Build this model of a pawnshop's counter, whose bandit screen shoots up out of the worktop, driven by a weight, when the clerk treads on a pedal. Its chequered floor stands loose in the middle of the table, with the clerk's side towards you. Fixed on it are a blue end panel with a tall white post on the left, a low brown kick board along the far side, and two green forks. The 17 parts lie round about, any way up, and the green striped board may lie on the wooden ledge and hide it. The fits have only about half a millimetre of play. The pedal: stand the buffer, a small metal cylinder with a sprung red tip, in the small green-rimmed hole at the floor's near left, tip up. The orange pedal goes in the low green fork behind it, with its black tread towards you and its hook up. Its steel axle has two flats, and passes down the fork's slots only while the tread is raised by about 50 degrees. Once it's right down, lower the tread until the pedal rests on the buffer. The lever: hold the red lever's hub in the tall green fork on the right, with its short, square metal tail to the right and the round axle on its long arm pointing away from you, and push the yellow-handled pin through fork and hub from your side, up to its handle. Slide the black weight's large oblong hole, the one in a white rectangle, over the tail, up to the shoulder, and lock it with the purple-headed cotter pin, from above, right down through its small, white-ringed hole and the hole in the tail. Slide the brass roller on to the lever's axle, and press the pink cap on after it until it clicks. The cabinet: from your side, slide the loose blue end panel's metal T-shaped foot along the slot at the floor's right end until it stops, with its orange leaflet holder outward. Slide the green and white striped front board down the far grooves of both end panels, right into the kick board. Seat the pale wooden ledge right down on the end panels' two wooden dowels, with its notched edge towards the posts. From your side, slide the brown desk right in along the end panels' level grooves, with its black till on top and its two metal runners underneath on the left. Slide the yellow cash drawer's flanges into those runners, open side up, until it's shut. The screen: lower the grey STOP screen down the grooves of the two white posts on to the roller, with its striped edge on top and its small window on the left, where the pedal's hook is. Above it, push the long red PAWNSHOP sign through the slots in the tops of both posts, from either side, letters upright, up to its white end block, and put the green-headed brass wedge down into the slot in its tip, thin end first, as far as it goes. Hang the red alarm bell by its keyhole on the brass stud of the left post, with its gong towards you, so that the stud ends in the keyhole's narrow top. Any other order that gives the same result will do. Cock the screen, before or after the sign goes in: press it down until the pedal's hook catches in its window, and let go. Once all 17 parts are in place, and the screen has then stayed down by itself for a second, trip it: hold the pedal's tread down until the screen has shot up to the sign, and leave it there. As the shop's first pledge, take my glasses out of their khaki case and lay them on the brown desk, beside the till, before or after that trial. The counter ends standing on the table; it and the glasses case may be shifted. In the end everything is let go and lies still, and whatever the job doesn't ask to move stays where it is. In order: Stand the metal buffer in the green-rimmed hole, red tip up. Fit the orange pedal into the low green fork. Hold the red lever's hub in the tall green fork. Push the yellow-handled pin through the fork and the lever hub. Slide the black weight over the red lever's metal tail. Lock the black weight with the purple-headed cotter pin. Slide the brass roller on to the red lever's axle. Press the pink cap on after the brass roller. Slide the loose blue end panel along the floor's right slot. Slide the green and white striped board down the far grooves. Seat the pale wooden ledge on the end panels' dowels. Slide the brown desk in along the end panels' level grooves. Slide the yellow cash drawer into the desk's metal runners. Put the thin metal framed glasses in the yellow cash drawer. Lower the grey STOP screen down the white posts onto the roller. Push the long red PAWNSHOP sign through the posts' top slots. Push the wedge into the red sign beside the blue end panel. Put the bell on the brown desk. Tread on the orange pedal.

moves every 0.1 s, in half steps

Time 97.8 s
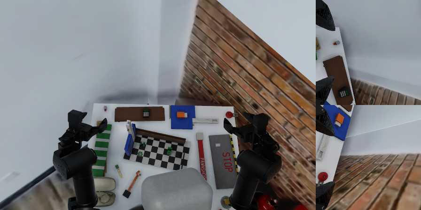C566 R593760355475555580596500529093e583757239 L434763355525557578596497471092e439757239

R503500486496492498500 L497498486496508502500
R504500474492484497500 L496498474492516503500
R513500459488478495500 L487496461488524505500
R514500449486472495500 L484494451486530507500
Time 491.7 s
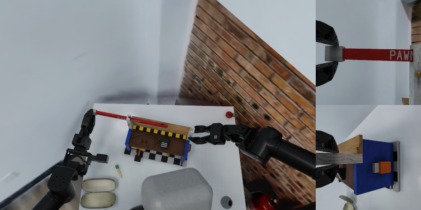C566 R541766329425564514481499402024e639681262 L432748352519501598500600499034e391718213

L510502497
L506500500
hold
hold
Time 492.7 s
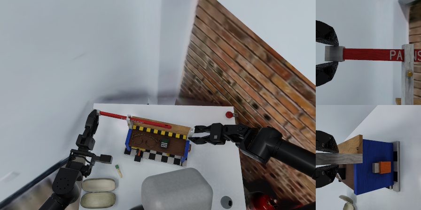C566 R541766329425564514481499402024e639681262 L437748352520500598500600500034e395723211

L553502488
L551500488
L539502491e572564465
L530502494e568554469
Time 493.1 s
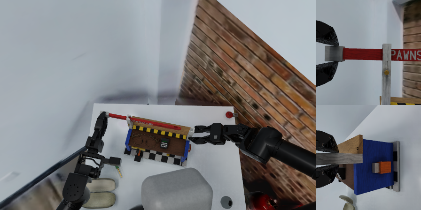C566 R541766329425564514481499402024e639681262 L447749350521500598500600500034e406734206

L522500496
L518500497
L520500497e543528485
L518500497e549528484
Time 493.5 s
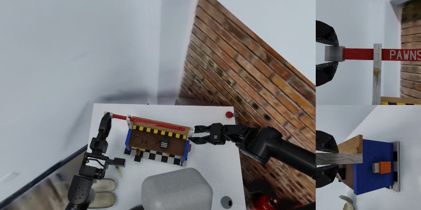C566 R541766329425564514481499402024e639681262 L451749349520500598501600500034e414740203

L506500500
L504500500
L508500497e541520489
L514500497e555526486
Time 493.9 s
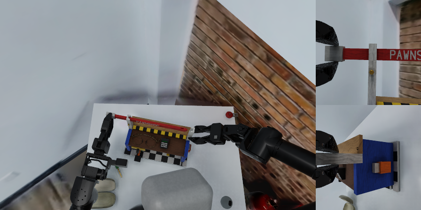C566 R541766329425564514481499402024e639681262 L453748348521500598500600500034e419743201

L506500500
hold
Le512506497
Le512504497
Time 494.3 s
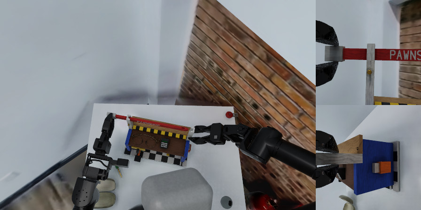C566 R541766329425564514481499402024e639681262 L454749348520500598501600500034e425745200

hold
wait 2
L500500500
L502500500
L506500500e536514493
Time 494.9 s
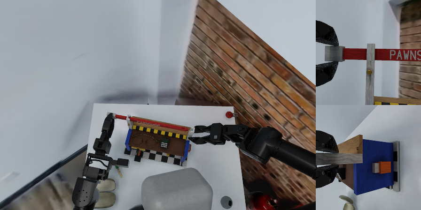C566 R541766329425564514481499402024e639681262 L454748348520500598501600500034e426746199

L512500497e544516493
L514500497
L520500497
L530500494
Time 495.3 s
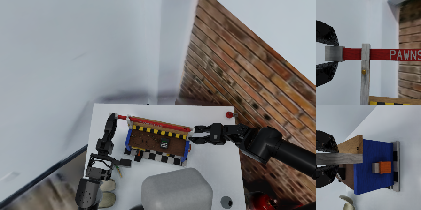C566 R541766329425564514481499402024e639681262 L457748348520500598501600500034e433748198

L534500494e538508493
L532500494e540508493
L528500494
L522500494
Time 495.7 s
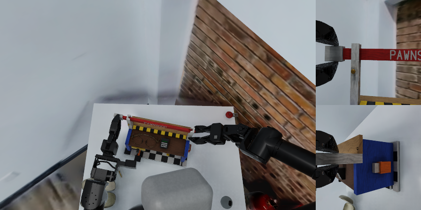C566 R541766329425564514481499402024e639681262 L462748347519500598500600500034e438749197

L520500495
L518500495
L518502495
L516502495
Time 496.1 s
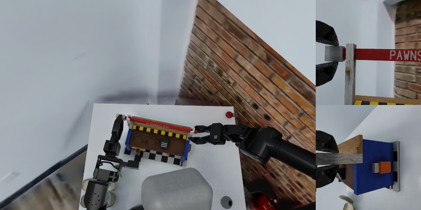C566 R541766329425564514481499402024e639681262 L465748346520500598501600500034e440749197

L516500495
L516500497
L512502497
L506502498
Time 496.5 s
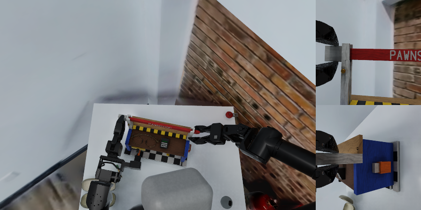C566 R541766329425564514481499402024e639681262 L466748346520500598501600500034e443750196

hold
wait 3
R500500500500500500514 L502500500500502500514
R500500500500500500514 L502500500500502500512
R500500500500500500513 L502500500500502502511
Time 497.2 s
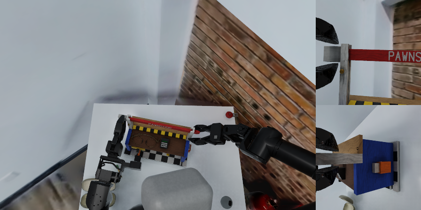C566 R541766329425564514481499402033e639681262 L467748346521499598502600500042e443750196

R500500500500500500506 L498502500500500502505
hold
hold
L498504500
L498504500
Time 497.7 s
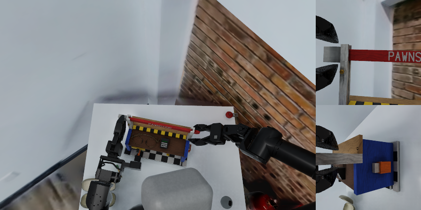C566 R541766329425564514481499402037e639681262 L467748346521499598501600501045e443750196

L498504500
hold
hold
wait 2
R510492499 L495500488
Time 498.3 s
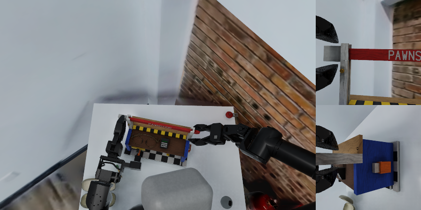C566 R541766329424564514481498402037e639681261 L467749345521500598501600500045e442749195

R520484497 L492500475
R540472495500502498500 L487498459496502502500
R556466492500504498500 L482498449492504503500
R566470495500508498500 L476498452488508505500
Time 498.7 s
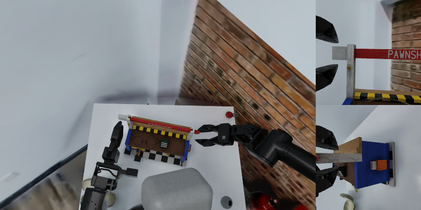C566 R550761327426565514479497402037e642681253 L464749337523504597500600496045e439744189

R570478493496510496500 L475498456484512505500e437454466
R564482493496510494500 L473496464484510507500e438456474
R562488495498512494500 L476496470484512507500
R566492493496514494500 L476498472480514507500
